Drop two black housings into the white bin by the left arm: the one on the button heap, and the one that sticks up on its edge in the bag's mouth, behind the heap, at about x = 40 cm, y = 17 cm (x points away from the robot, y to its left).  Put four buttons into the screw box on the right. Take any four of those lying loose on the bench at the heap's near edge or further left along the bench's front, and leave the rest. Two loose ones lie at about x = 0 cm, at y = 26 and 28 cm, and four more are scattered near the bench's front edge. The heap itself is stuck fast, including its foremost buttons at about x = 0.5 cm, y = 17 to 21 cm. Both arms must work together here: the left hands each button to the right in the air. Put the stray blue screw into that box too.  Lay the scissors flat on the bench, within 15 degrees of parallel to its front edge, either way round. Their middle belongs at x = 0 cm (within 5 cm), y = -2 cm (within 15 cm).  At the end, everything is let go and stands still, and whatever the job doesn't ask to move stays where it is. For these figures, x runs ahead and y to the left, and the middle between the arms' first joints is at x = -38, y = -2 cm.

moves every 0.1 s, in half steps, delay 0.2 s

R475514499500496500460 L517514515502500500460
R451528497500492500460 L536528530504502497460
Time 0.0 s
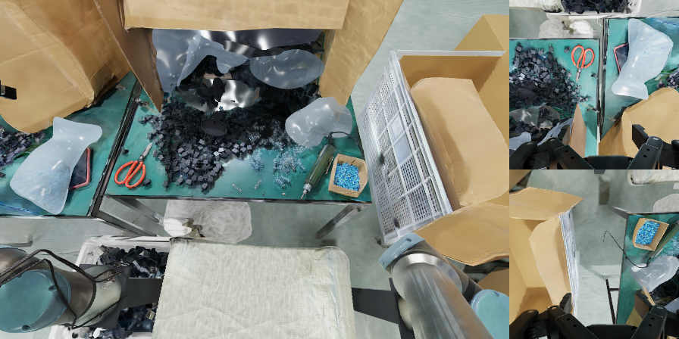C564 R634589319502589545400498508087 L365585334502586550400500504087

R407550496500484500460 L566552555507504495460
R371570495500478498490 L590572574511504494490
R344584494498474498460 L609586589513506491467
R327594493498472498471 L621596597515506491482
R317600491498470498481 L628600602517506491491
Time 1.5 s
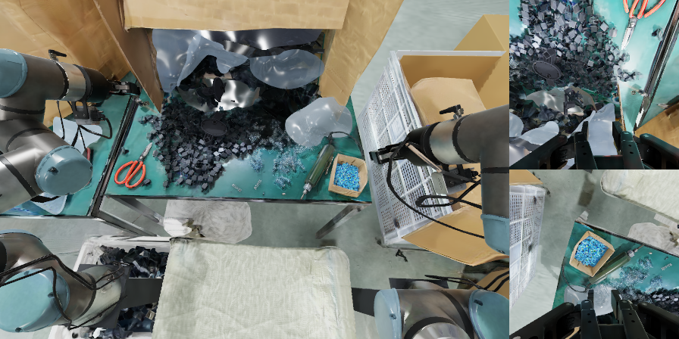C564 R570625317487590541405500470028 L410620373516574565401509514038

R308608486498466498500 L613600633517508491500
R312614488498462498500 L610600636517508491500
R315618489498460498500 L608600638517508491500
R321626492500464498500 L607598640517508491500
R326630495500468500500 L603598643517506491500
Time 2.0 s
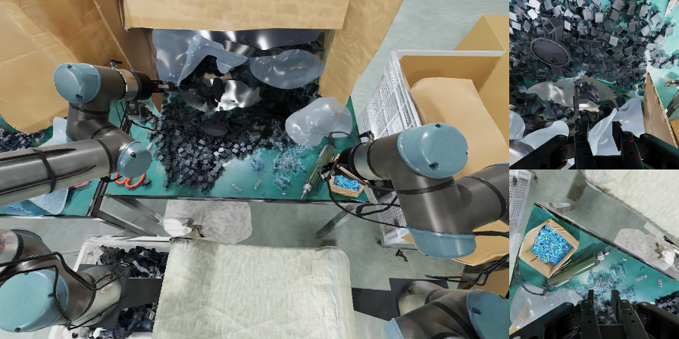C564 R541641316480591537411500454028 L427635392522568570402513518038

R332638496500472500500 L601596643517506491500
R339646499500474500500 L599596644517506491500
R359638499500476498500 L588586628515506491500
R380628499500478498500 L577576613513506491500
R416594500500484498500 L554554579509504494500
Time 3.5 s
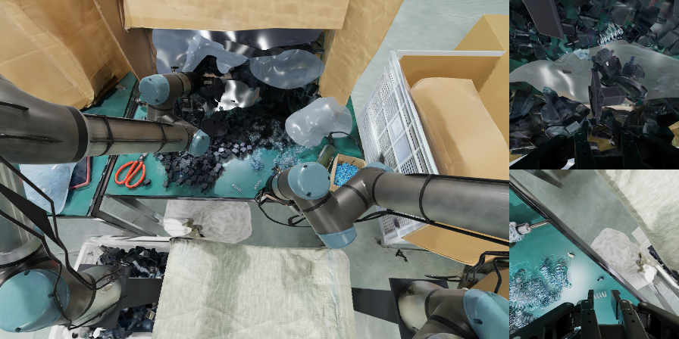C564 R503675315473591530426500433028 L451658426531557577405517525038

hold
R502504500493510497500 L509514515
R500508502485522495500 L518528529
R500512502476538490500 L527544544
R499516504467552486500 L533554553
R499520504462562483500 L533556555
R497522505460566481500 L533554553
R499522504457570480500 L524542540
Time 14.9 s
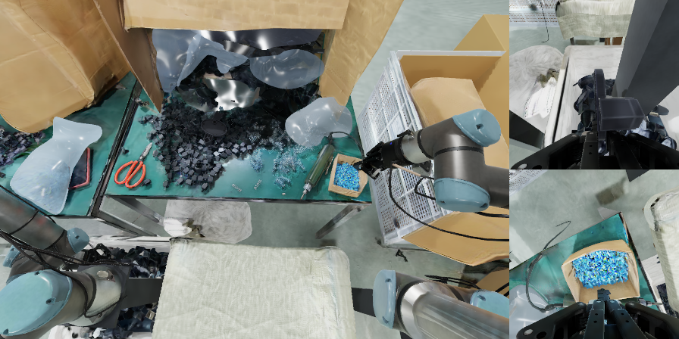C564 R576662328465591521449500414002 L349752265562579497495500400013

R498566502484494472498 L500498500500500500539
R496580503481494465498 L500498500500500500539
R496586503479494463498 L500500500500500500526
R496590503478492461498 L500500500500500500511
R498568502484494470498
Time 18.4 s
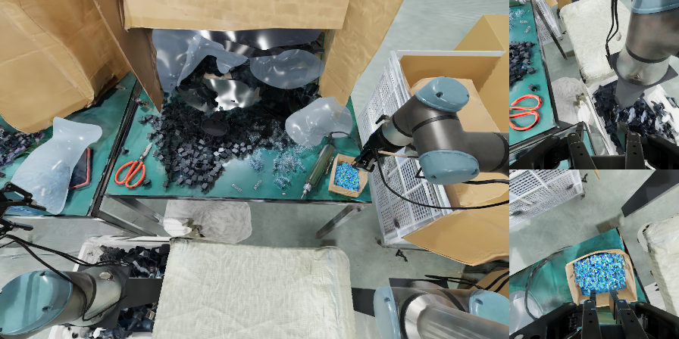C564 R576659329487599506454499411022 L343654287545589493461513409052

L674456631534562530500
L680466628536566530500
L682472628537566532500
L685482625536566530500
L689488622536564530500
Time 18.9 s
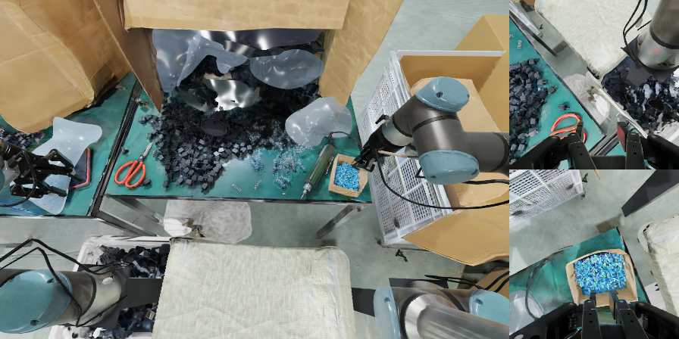C564 R576659329487599506454499411022 L370645309528596498430518431052

L691496622534562530500
L692498620534562530500
L692502620534562530500
L694502619534562530500
L685508615535566532500
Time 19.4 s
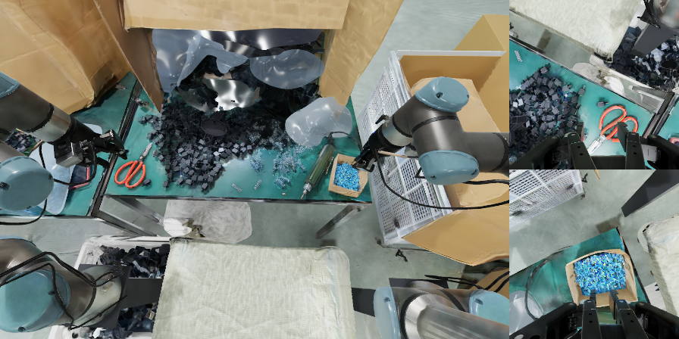C564 R576659329487599506453499411022 L394644327514599507410516459052

L678512610537570534500
L674524609535566532500
L672532607532560528500
L674550607530556527500
L674564609527552525500
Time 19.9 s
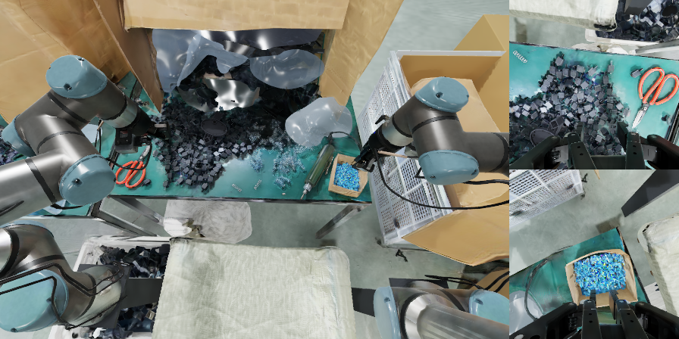C564 R576659329487599506453499411022 L424646346502597524400503497052

L656572598525548524500
L639574587525544522500
L597556561517532515500
L564538538512522510500
L534522520507512505500
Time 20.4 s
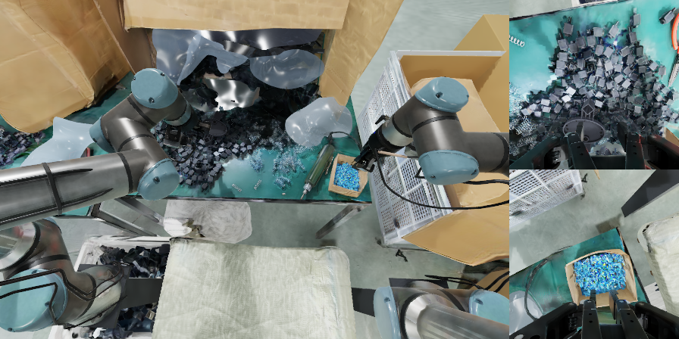C564 R576659329487599506453499411022 L448655361498593538403488523052

L518510511503506504500
L509504504
L504502501
hold
hold
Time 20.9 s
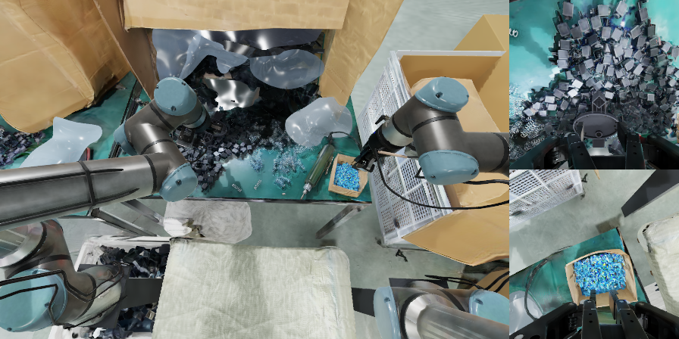C564 R576659329487599506453499411022 L454658365498591541406484529052

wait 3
L496522501485496505500
L493544503470492512500
L489568506456488517500
L485584507447486522500
L485588509457488519500
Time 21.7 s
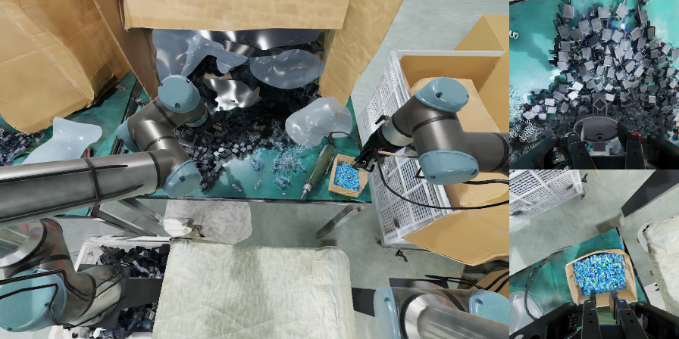C564 R576659329487599506453499411022 L454660365496592539406484529052

L486588511470492512500
L487570509483494507500
L491552508491498504500
L495532505
L497518505
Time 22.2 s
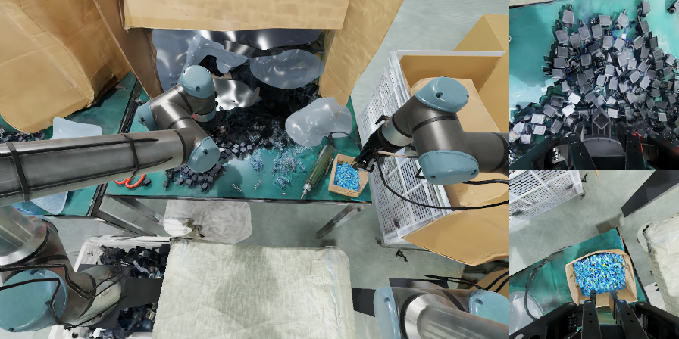C564 R576659329487599506453499411022 L452672366486597518406481528052

L498510502
L498504502
hold
hold
hold
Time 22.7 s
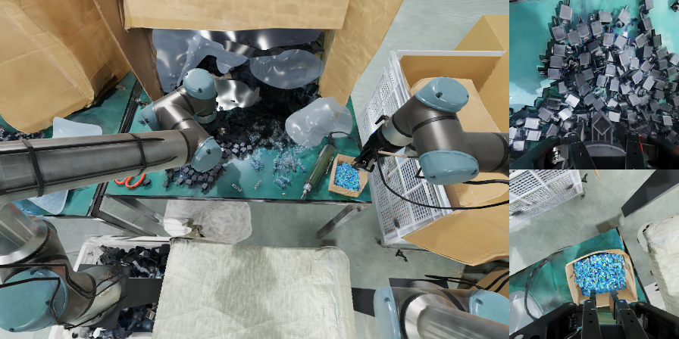C564 R576659329487599506453499411022 L451676367485598516406481528052

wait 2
L502498500502500500460
L502498500502500500460
L502500500500500500460
L500500498
L500500498500500500464
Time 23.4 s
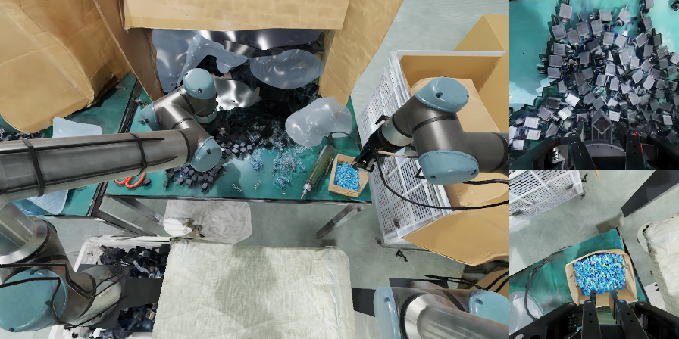C564 R576659329487599506453499411022 L452676367485598516406481528044

L500500498500500500470
L498476498500500500470
L495454497500500500470
L486424492498492498490
L478400490497486496490
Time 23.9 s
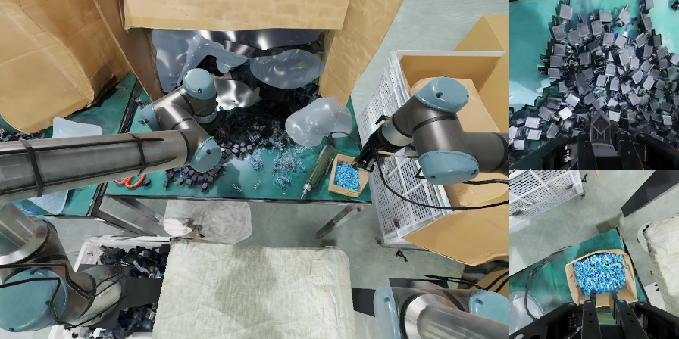C564 R576659329487599506453499411022 L451675367485598516406481528030

L453372477495474493490
L430348463492466489490
L397354441489458488490
L373366421489454486490
L350398399487446484490
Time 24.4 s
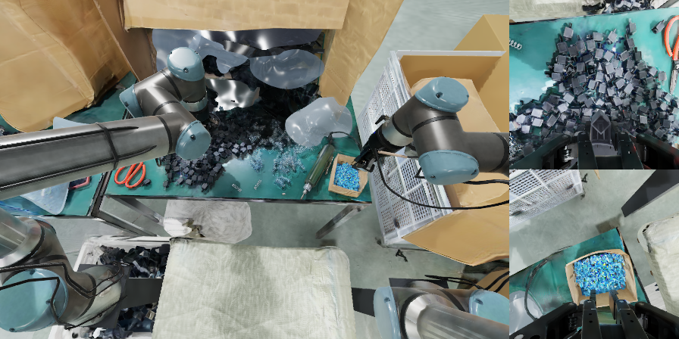C564 R576659329487599506453499411022 L447660364486598513403484520030

L333428384484442483490
L325456373484440483490
L320472368484442483490
L319484364485444485490
L318490362487444484490
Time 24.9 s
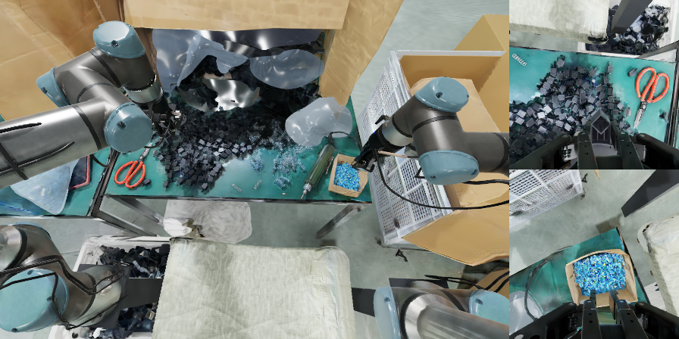C564 R576659329487599506453499411022 L424645349492600503401492493030

L318492362487446484490
L318494362487446484490
L318496360487446484490
L318498360487444484490
L320504360485442485490
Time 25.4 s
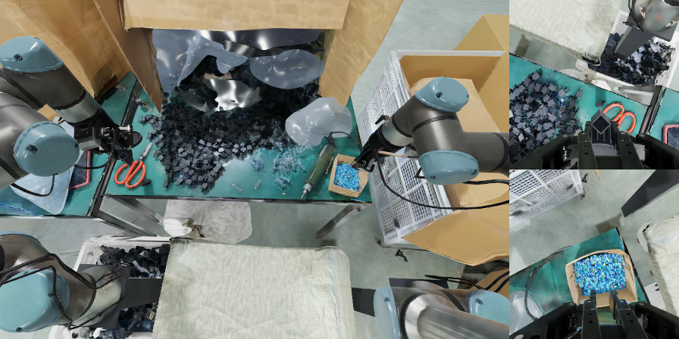C564 R576659329487599506453499411022 L397642329501600495406499465030

L322510357485440485490
L325520357484440483490
L327528356484442483490
L331540354487446484490
L335552353487448484490
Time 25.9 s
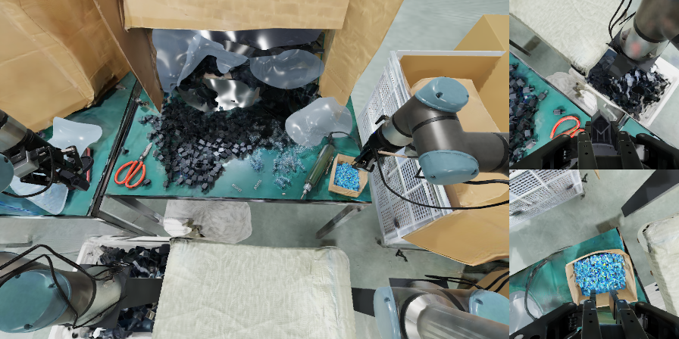C564 R576659329487599506453499411022 L369643308511599489421502439030

L341566354487450486490
L347578354489450486490
L356598359487448484490
L365614361487446484490
L384640374487446484490
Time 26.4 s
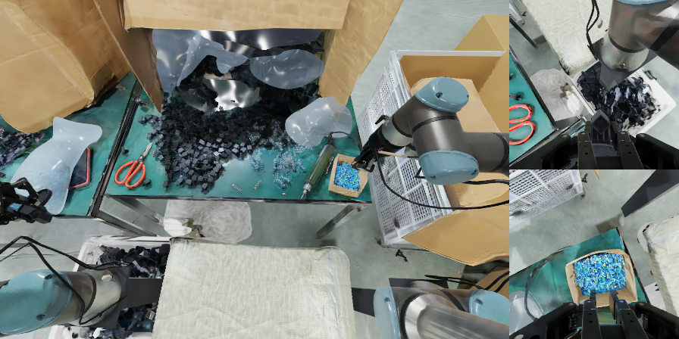C564 R576659329487599506453499411022 L346650289521597487439503421030

L400660383487444484490
L426684402491458487490
L448700419494472491490
L474714440497484494490
L496720456497492496490
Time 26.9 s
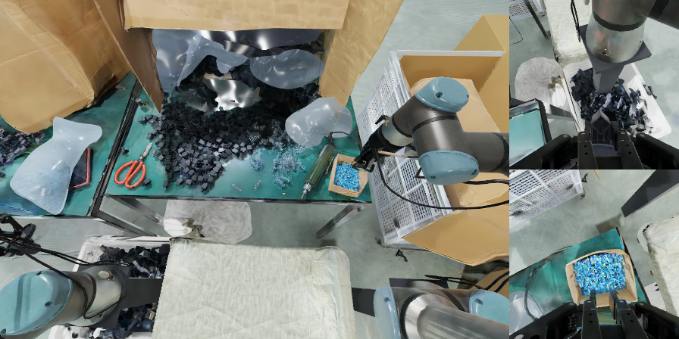C564 R576659329487599506453499411022 L327673269533594488465501406030

L513724471
L527724483
L535724491
L542724496
L544722498
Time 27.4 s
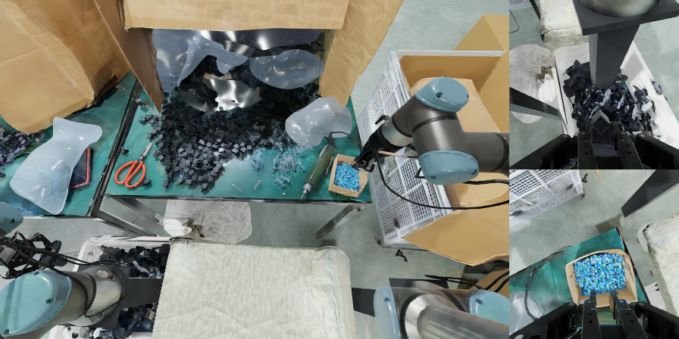C564 R576659329487599506453499411022 L325706263536593488469500405030

L546722497
L542700498
L538680497
L528628497
L518584497
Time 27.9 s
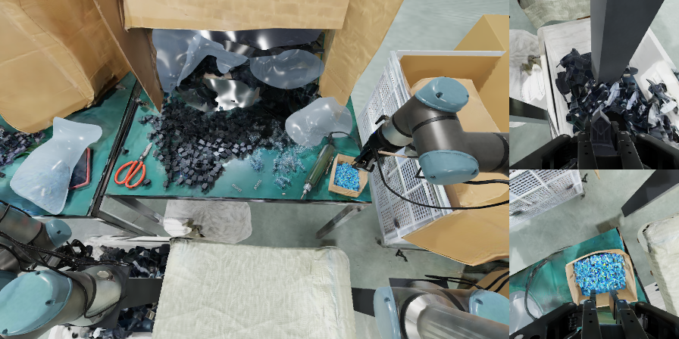C564 R576659329487599506453499411022 L331739263536593488470500405030

L510546498
L506524499
L502512500
L502506500
hold
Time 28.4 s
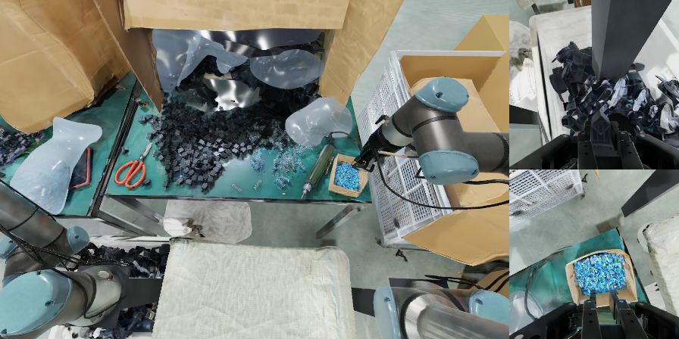C564 R576659329487599506453499411022 L334751263536593488470500405030

hold
hold
hold
hold
L498498500500500500522
L500498500500500500522
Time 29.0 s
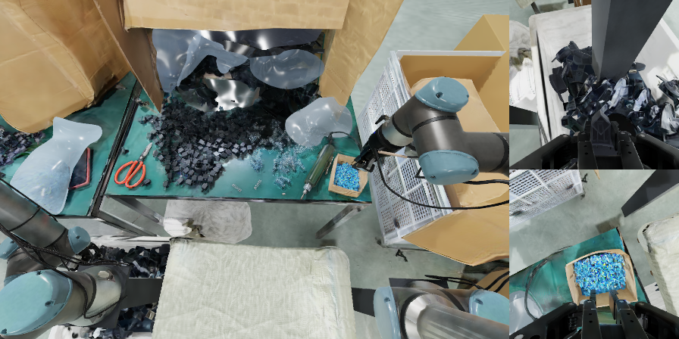C564 R576659329487599506453499411022 L334752263536593488470500405030

L498498500500500500522
L500500500500500500522
L500500500500500500514
hold
hold
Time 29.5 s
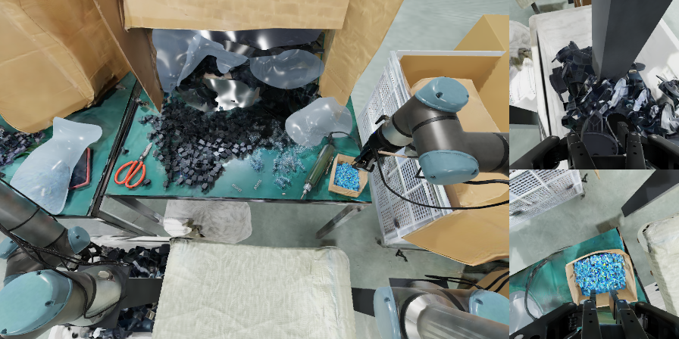C564 R576659329487599506453499411022 L334752263536593488470500405052

hold
hold
hold
hold
L496470499500500500469
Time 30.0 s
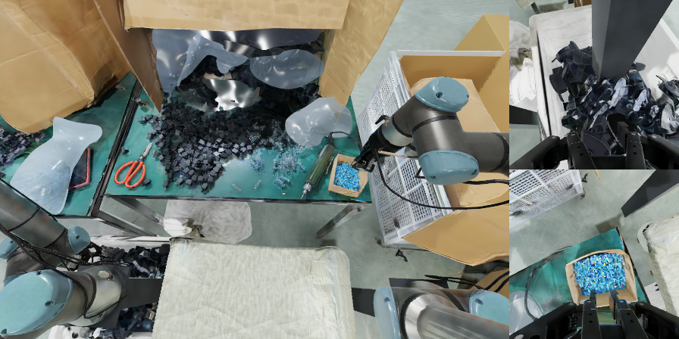C564 R576659329487599506453499411022 L334752263536593488470500405052

L490440500500500500469
L482388500500500500469
L475346499
L471316499500500500485
L469298498
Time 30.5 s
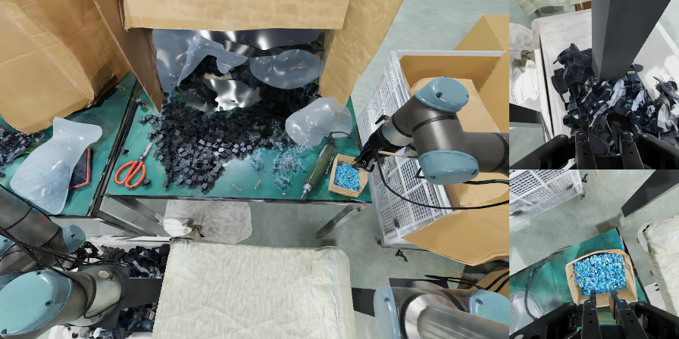C564 R576659329487599506453499411022 L333745263536593488470500405028

L469288496
L468282494
L471280497
L474278501
L486276513
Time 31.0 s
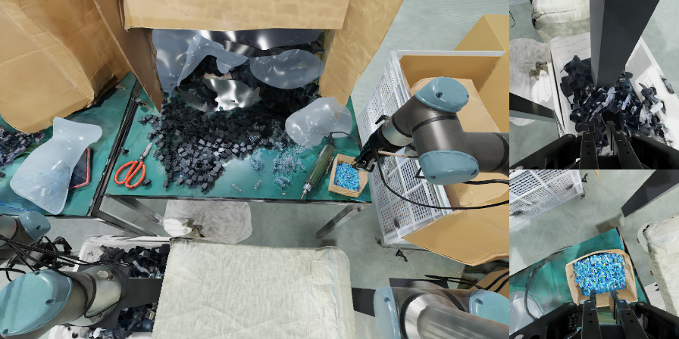C564 R576659329487599506453499411022 L328716264536593488470500405021

L496276521
L518282541499490504500
L537290556499478506500
L562308578496464511500
L583324594496454513500
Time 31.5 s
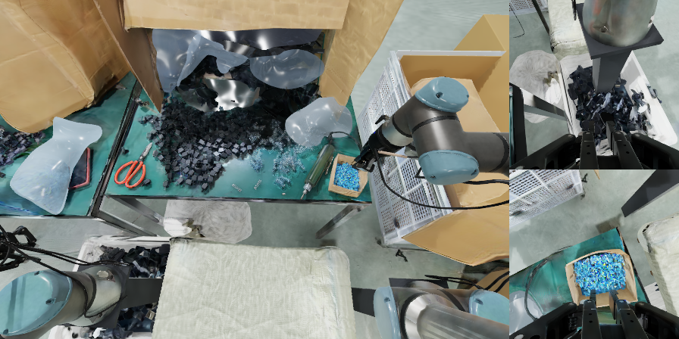C564 R576659329487599506453499411022 L325683267536593489471499404021

L605348612495448515500
L622370623495444515500
L642394625495444515500
L657412626495442515500
L673436617495442515500
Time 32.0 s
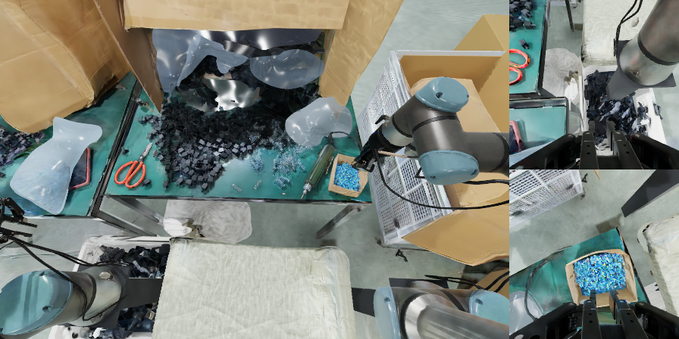C564 R576659329487599506453499411022 L338658282531595494493496400021

L684452611495440515500
L694474597493438516500
L702492585493436516500
L709510571493436516500
L715524560493436516500
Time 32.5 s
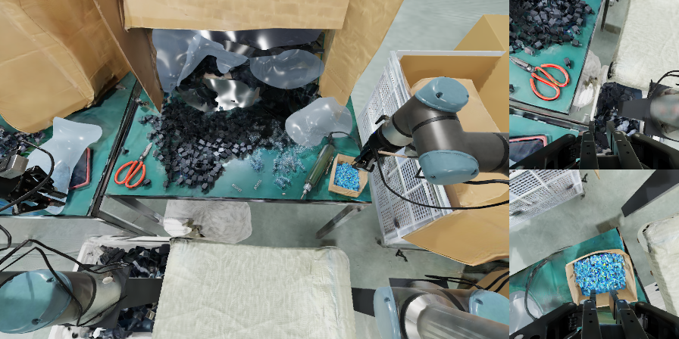C564 R576659329487599506453499411022 L363649300523597499524493403021

L719538549495436515500
L722548540495438515500
L721554535495438515500
L718558531495440515500
L715562528493436518500
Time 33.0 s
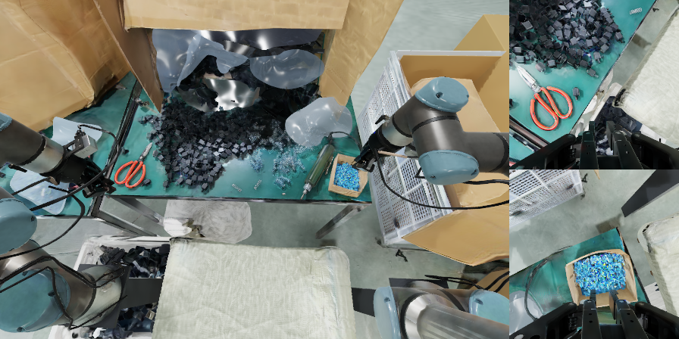C564 R576659329487599506453499411022 L394652309515599501554493416021

L713564528494430520500
L709574527493436518500
L703584528495444515500
L680588524496454513500
L657590521496460511500
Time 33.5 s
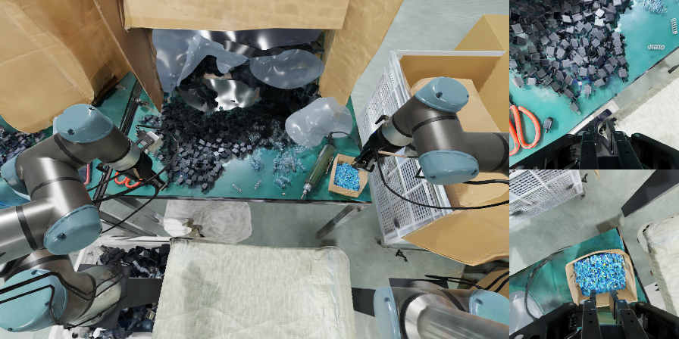C564 R576659329487599506453499411022 L426662314505600501579497439021

L611568515497472507500
L571546509499482504500
L540526505498490502500
L519512502
L508506500
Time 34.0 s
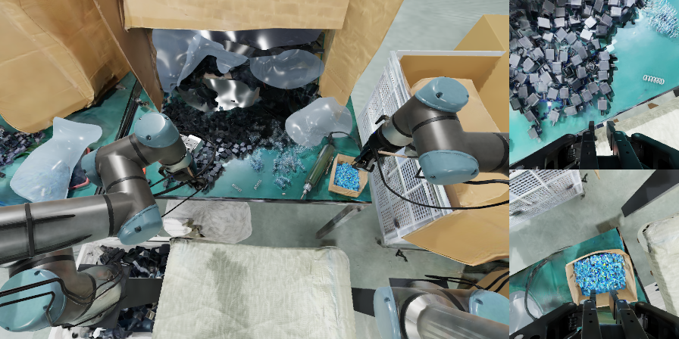C564 R576659329487599506453499411022 L446673317500600500589500455021

L504502501
hold
hold
hold
hold
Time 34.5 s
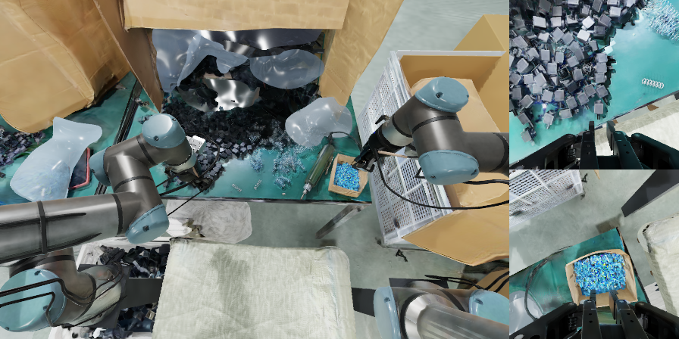C564 R576659329487599506453499411022 L448674317500600499590500457021

hold
L498524498
L497548496
L497568496
L497582494
L497568494
L497554496
L497534496
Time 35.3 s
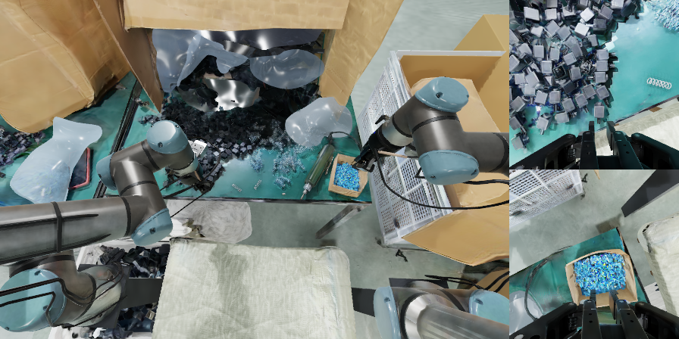C564 R576659329487599506453499411022 L448681317500600499590500457021

L498520498
L500510498
L500506498
hold
hold
